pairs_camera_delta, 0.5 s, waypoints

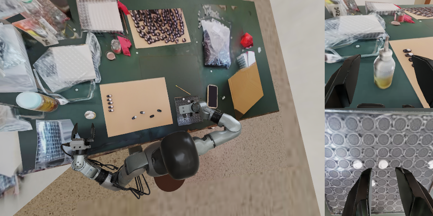R 162 9 895, -28 10 96, -14 -99 6, 26. L -370 82 645, -1 -97 24, 96 6 26, 61. Camera 847, 28 -10 -95

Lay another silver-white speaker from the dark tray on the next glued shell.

R: position x=+2 y=+4 z=+19 rotation rx=-0.4 ry=+0.1 rz=-0.2 grip=+1 | L: position x=+0 y=+0 z=+0 grip=+1
